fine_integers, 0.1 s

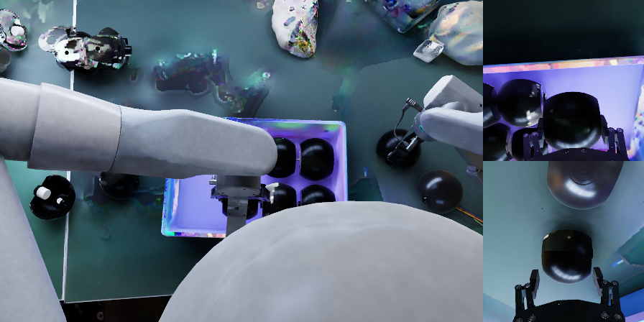R 366 -307 69, 11 -9 -99, -72 68 -14, 70. L 265 37 97, 0 -1 -100, 10 100 -1, 68. Camera 110 44 899, 27 -1 -96, -5 -100 0
36599,-30677,6940,-12070,28209,-1902,7000,26550,3721,9725,1537,31332,-112,6792

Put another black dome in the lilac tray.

36346,-30904,5479,-12109,28309,-1916,7060,26321,3912,7170,1420,31377,42,2674
